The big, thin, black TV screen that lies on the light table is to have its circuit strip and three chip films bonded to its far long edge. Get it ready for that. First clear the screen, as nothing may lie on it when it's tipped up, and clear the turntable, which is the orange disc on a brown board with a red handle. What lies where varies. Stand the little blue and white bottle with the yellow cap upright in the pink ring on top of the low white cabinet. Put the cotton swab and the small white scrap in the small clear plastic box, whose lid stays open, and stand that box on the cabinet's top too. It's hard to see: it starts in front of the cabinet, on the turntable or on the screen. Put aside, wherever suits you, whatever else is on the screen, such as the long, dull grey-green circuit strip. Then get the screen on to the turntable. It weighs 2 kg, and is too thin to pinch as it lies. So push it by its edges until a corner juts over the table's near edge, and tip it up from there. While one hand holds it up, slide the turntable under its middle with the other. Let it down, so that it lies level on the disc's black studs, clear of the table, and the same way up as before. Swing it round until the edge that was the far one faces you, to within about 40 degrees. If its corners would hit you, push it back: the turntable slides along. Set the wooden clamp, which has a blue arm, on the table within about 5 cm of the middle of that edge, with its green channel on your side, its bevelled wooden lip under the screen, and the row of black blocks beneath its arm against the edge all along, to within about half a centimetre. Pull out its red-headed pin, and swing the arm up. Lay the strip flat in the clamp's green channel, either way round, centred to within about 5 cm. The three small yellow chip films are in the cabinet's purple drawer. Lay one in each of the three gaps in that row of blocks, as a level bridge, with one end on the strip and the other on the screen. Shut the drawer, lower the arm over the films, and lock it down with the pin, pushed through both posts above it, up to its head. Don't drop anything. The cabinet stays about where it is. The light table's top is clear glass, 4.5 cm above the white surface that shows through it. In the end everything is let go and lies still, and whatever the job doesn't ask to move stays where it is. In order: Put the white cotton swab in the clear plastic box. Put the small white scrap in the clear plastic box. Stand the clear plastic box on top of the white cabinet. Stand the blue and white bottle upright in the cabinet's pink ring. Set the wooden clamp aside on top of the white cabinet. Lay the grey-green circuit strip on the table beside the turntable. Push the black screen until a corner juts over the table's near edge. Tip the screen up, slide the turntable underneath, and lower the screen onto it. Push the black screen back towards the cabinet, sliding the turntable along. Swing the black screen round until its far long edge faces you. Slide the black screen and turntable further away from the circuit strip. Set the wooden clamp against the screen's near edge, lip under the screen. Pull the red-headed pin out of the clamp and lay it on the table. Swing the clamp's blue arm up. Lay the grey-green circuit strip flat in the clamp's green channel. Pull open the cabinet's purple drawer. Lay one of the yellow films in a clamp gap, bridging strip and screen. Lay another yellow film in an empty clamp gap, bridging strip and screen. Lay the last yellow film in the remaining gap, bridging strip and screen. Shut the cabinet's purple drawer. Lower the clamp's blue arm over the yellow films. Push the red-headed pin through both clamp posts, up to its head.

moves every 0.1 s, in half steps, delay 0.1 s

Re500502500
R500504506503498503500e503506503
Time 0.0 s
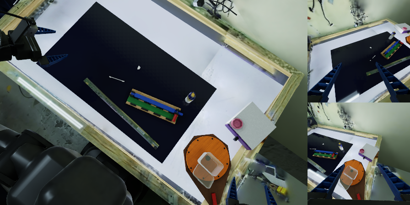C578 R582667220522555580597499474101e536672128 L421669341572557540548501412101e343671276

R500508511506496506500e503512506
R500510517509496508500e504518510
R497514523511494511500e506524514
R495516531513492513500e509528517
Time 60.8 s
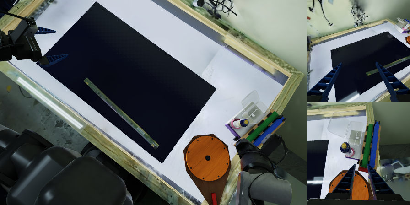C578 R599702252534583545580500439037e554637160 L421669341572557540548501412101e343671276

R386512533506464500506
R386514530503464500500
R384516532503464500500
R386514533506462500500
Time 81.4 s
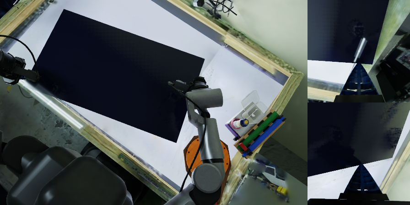C578 R559732319514590542525456586000e542657225 L354732329499600501474500403000e347631272

R472502531510490501500 L503502475499494499500e504482490
R470504530510492501500 L503504475497496497500e506480491
R470504527508492503500 L504502476497496497500
R472504526508490503500 L504502479
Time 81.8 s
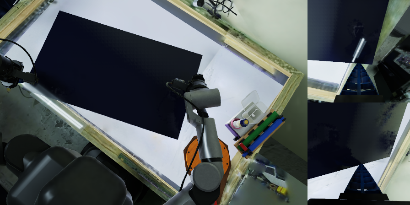C578 R558731324514587548520450584000e542658225 L352732325499600500479500402000e347628270

R472502526508492503500 L506502480499498499500
R473504521507494504500 L507502482
R472504520507494504500 L507504482499498499500
R473504519506492503500 L507504484
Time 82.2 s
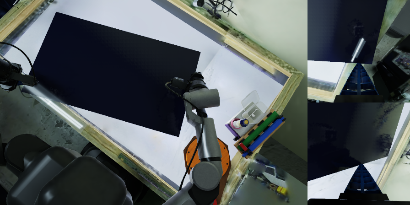C578 R557731327513584553517446582000e542659226 L352732322499600501481500402000e347627267

R472504517506492503500 L507504482499498499500
R472504517506494503500 L507502484e507486499
R473504516506494503500 L508502486499498499500e508486500
R473506516504494504500 L507502487
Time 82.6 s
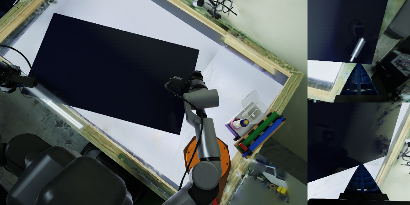C578 R556731329512582556515443581000e542660226 L351732320499600501484501401000e347626266

R475506511503494503500 L508502489
R475504511503496503500 L510502490497500497500
R473504513504496504500 L508504489
R472504514504494504500 L507504487499498499500
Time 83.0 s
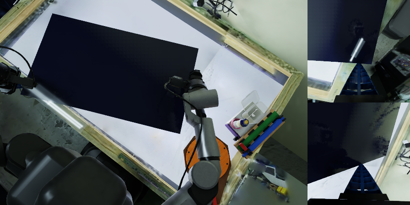C578 R556731331512581558513441580000e541661226 L351732318499600500485500401000e348624265

R472506514504494504500 L507502487
R473506516506494503500 L508502486499498499500
R473506516506494503500 L508502489
R473506513503494503500 L508504489
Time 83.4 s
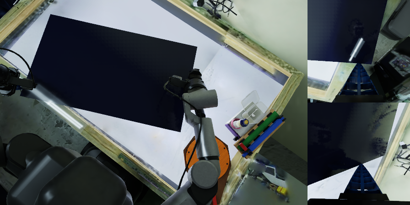C578 R555731334511579561511438578000e541662226 L350732317499600500487500401000e348624264

R473506510503494503500 L508504489
R475506509501496504500 L510504490e507490501
R476506504 L510502493e507492504
R477506503 L510502496
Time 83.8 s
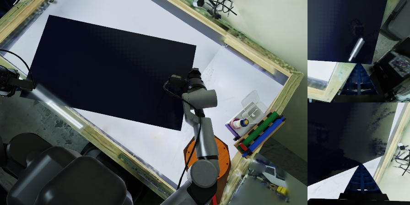C578 R555731335510578562510437577000e541662226 L350732316499600500488500401000e348623264

R477506503 L511502497
R477506503 L511502497
R477506503 L511502497
R477506503 L511502497
R477506503 L511502497
R477506503 L511502497
R477506503 L511502497
R477506503 L510502499
R477506503 L510502499
R477506503 L511502497
R484502501 L503500500
R493500499 L494496503
R503480497 L480478523501492493500
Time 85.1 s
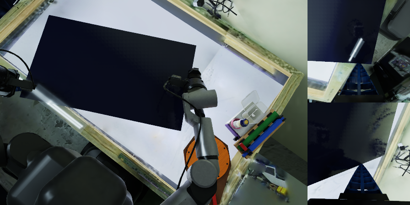C578 R554731335510578562510437577000e541662226 L350732315499600500487500401000e348623264

R511460497 L468462544506482489500
R517450466501508507500 L476470581513464482500
R515454433503514514500 L493484606517452474500
R518476399501516516540 L499490592511450469500
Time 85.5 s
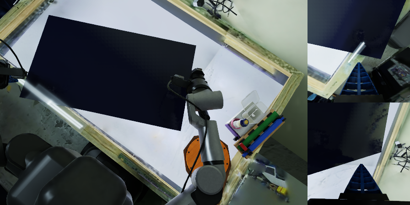C578 R556724330507578562516438577000e545658221 L347727327511599506506506400000e347625266

R516492384500520520540 L496490569507450465500e509522545
R516502378499522521529 L492492548503452463535e510518541
R515500380499522521510 L485494533498452462535
R514498381499520521500 L485494521497454460525
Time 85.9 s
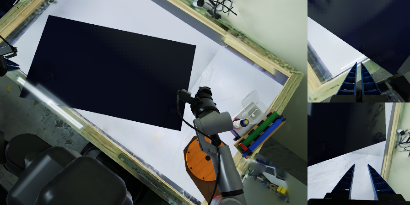C578 R559721307505579561537441572038e556652200 L348724341534592518544502410020e349631275

R514498381502522521500 L487494518498456459506
R515496383502524521500 L483498509494456460500
R515498380499522521500 L479502502491454458500
R514494381500522523500 L477502497491454458500
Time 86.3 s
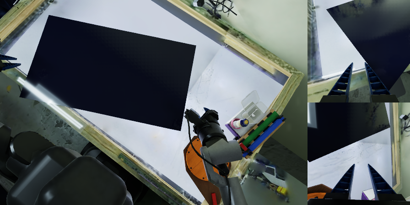C578 R562721283503580561556449565039e559647177 L349721346555577532567481429035e351637284

R516496381502524521500 L477504492493456459500
R516496381500524520500 L482502490491458458500
R516498378499522521500 L487502487491458458500
R516498378500524523500 L491500483491460455500
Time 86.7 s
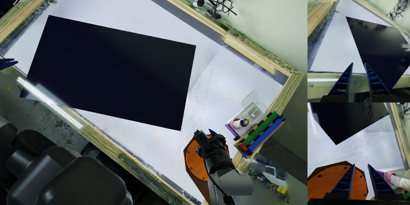C578 R564719260500579561573459554039e553641156 L347720347564559549577455454035e351647287

R519500378499526521500 L493496479493462451500e459524448
R516500378499524521500 L491494469495466448500e447530428
R518498380499526521500 L484488456498458439500e440528413
R518498377499526521500 L473478417498448431500e427514375
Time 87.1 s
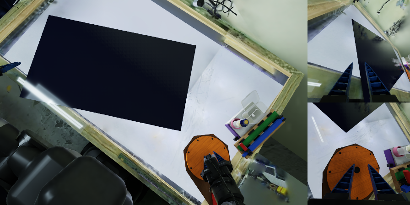C578 R567719235497579561587472541039e542635139 L350723344566548558571437470035e348649284

R518496380500524523500 L468468381498442425500e421506343
R519496381500526523500 L464456352498438422500e420500311
R521494383500526520500 L460442333501438422500e428496283
R519494390500524520500 L461450306497442426500e442502263
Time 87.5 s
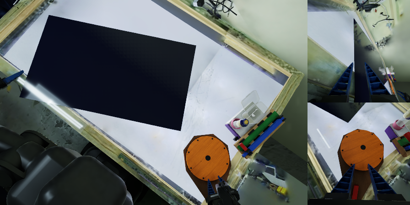C578 R570718211494579561596487526039e531632129 L353726332567527569550415485033e341655270

R518494397502522518500 L465462311495450436500e469508264
R512496422501518513500 L481490386503462452500e499542333
R511498443500514508500e486486497 L501540439498474462500
R504498473499506504500e499482507 L510554473498484470500
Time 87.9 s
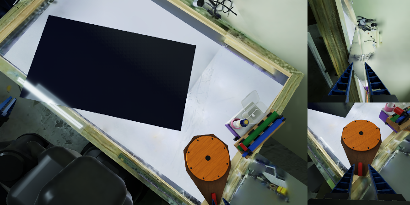C578 R572717193493577563599499512039e524632124 L349724302550505587513401499035e336661234

R503502486 L508550483498490479500e521572453
L506526494499496490500e515542467
L499506501
hold
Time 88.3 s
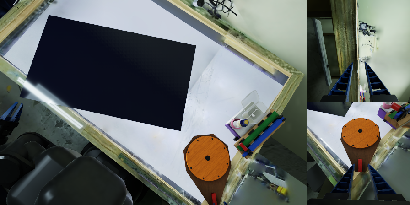C578 R573717190493578562599500511039e524630124 L350732299544500590500400500035e338673227

hold
hold
R499524501 L504502516500506500500
R496548501 L509502531500510500500
R494554500 L516500538500512500500
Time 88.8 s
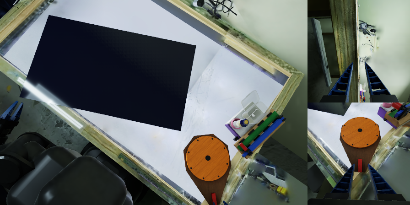C578 R573719190494578562599500510039e524631125 L350732300545501589500400501035e338673227

R496548501 L519500535500512500500e503516503
R499534501e524496518 L519500532501510501500e506518494
R499524501e521488521 L513496530504506501500
R497516494 L513498521500506500500
